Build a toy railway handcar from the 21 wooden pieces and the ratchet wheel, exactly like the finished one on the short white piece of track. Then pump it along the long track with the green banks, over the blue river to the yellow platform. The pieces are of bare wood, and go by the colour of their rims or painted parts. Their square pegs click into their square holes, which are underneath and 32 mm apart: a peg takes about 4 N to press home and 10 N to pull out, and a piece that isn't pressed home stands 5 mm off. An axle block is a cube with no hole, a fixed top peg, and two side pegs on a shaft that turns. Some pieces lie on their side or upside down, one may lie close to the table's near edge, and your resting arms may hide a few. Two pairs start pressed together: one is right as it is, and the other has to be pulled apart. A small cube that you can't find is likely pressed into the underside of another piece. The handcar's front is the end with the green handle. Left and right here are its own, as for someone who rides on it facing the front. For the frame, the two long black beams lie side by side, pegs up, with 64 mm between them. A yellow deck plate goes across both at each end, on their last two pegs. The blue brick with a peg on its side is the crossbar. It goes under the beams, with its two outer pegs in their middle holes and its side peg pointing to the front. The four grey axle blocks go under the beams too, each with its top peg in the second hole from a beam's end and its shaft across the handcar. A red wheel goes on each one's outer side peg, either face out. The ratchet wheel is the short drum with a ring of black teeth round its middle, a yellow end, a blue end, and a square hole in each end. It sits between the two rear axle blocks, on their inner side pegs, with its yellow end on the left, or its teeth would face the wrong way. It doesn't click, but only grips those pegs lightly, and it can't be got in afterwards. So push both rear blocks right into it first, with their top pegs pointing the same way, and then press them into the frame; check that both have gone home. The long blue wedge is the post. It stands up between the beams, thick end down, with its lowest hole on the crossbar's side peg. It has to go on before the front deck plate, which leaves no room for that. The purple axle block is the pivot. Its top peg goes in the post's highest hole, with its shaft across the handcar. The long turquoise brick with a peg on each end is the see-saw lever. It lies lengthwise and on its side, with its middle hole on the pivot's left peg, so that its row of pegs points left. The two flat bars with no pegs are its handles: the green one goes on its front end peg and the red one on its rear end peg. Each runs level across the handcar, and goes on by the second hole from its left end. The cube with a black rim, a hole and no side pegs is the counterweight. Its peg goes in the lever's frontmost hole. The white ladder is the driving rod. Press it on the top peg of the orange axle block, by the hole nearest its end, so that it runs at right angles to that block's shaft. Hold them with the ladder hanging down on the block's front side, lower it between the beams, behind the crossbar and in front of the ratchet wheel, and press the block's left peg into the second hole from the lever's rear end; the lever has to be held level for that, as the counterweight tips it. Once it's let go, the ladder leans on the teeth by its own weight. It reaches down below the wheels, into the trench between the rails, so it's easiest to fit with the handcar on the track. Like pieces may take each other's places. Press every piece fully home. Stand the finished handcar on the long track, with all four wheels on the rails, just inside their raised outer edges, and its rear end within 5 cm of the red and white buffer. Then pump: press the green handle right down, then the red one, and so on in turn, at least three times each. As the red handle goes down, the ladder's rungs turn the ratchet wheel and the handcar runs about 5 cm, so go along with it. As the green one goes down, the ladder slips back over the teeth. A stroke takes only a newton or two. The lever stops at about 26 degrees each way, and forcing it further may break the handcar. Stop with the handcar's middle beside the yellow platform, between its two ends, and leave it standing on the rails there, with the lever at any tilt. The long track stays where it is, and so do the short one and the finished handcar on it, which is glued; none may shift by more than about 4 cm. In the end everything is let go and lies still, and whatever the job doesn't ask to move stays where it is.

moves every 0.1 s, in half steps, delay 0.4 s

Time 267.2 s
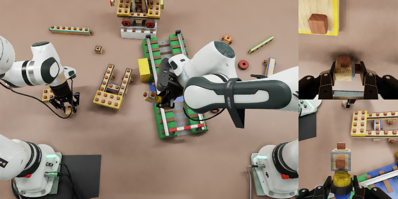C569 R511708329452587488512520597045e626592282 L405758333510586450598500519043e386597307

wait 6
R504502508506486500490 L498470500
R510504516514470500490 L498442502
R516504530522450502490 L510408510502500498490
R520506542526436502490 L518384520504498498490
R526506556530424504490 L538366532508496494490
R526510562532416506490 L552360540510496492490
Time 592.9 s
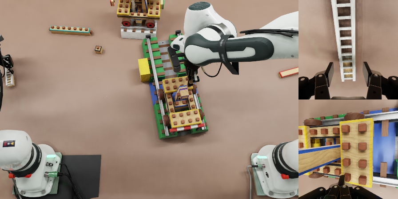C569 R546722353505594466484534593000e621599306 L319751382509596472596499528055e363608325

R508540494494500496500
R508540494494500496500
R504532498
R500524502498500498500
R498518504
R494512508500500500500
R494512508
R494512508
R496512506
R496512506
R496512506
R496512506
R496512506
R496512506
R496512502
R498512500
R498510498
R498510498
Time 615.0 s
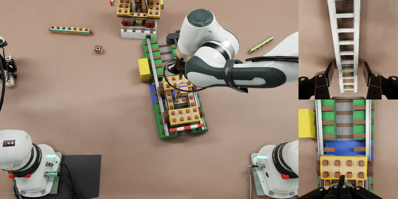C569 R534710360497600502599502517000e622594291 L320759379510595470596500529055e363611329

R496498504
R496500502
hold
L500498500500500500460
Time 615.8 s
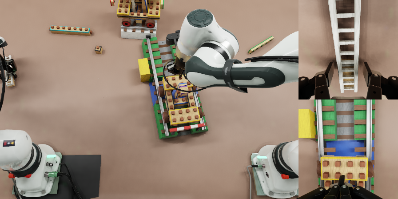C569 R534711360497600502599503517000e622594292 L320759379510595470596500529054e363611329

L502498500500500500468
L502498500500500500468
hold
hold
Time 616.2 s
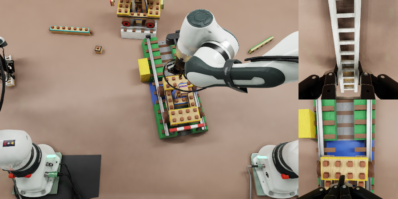C569 R534711360497600502599503517000e622594292 L320759379510595470596500529032e363611329

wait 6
R494478516502488506540 L502470502
R486456534504474512540 L502444504
R480436548506462518540 L528422504498498500490
R484426558508458522540 L554410502496494500490
R492428554510462520526 L576424500494492500490
R498434546510466516513 L588442496492490502490
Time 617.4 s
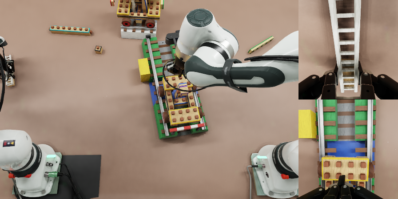C569 R533710361496600502598504519009e622594292 L320758380510595470596499529032e363610328

R502438536510470514500 L590460494492490502490
R504450520508478510500 L566478492492492504490
R506450520510478512500 L564482494492492504490
R506448522510476512500 L568480496492490502490
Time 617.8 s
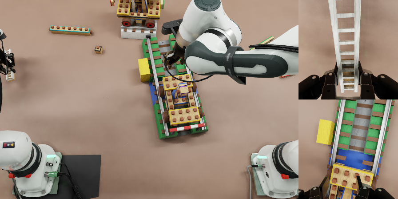C569 R528702369485599503592512538055e623594292 L328746382513595471595497531032e366605322

R506444526512474514500 L580474498492488502490
R510450522510480510500 L566476500494490502490
R508450524510478510500 L572474502494488502490
R506448524510476510500 L576472502494488500490
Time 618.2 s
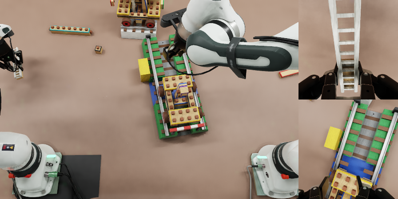C569 R526696373479598505586516549056e623594292 L340742382514594469594497534032e369602318

R504444528512474512500 L586470502492486500490
R508452522510480510500 L568476502494488500490
R506450524510480510500 L570474502494488502490
R506448524512478512500 L574474502494488500490
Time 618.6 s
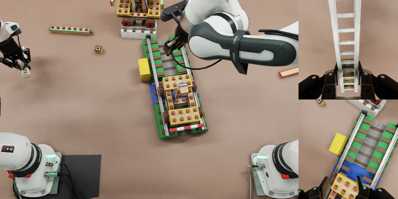C569 R524690377474596506579518559056e624594292 L351739382515593467593498538032e372601316

R502444528514474512500 L584470502492486500490
R506452522512480510500 L570476502494488502490
R502476518510486508500 L572474504494488502490
R498498512506488506500 L576474506492488502490
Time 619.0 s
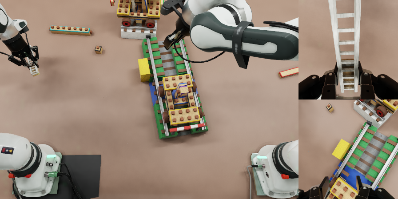C569 R523685382468595507571518568056e624594292 L363736383517592466591498541032e374600313

R492514512506490506500 L584470506492488500490
R492518510504492504500 L566474506492490502490
R496516508504494504500 L568472510494490502490
R498510502502496504500 L572470512492488502490
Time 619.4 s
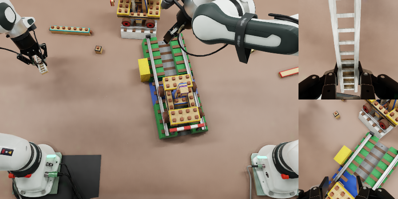C569 R521680385464593509564518575056e624594293 L374733383520592465589498545032e376599312

L584468514492486502490
R500498496 L568474514492488502490
R502498496 L570474516492490502490
R504498496 L574472516492488502490
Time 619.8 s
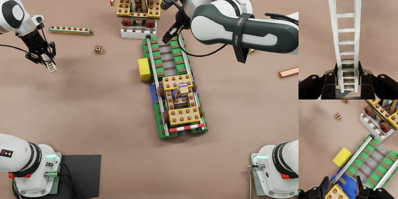C569 R520682387462592510562517577056e624594294 L386730383522591464587499548032e378598310

R506500496 L584470518492488502490
R506500496 L568474516492490502490
R508500496 L572474516492490502490
R508498496 L574474516492488502490
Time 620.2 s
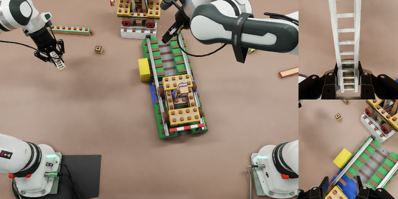C569 R519682387461592509560518578056e624595295 L397726383524590462585499552032e379598309

R506496496 L584472518490486502490
R506496496 L568478516492490504490
R506494498 L572478518490490504490
R506496498 L578478520490490504490
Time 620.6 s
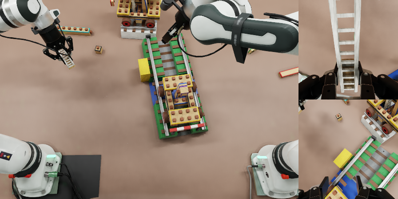C569 R519683387461591509560518578056e624595295 L409723384526589462583500555032e381598309

R504498498 L588478522488488502490
L570486522490490504490
L574490524490490504490
L578490524488490504490
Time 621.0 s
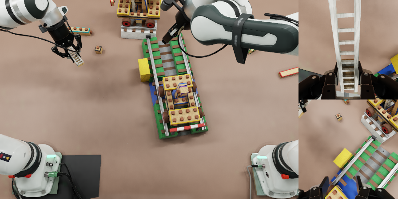C569 R520683387461591510560518578056e624594294 L420718384528588461581500559032e383598309

L590488526488488502490
L574494524488490502490
L578494526488490504490
L580492526488490504490
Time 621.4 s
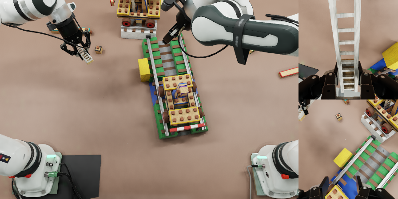C569 R520682386461591510560517578056e624594293 L431714385530587460579501562032e385598309

L592488526488488504490
L576492526488492504490
L580492524488492504490
L584490526488490502490
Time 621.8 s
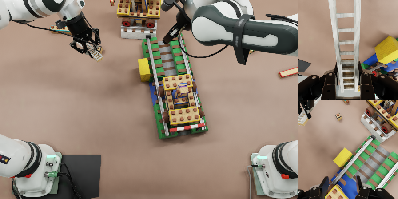C569 R520682386461591510560517578056e624594293 L442711385532585459576503565032e388599311

L594488528488488502490
L576492526488490502490
L580492524488492504490
L584492526488490504490
